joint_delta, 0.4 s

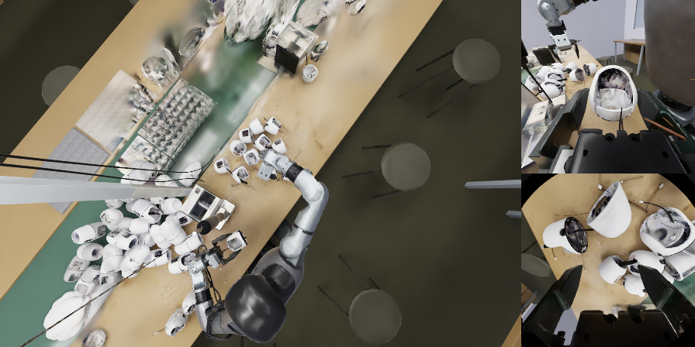R joints -83 -94 88 12 5 -9 71, 237 -356 111, -4 -17 -98, 99 13 -6, 81. L joints -31 53 -38 -6 -45 -13 -76, 156 16 135, -37 -92 -7, -92 38 -7, 67. Camera 202 -209 997, 5 -7 -100, -79 -61 0

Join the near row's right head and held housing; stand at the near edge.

R534611493657569789473501 L480518466504484479514459
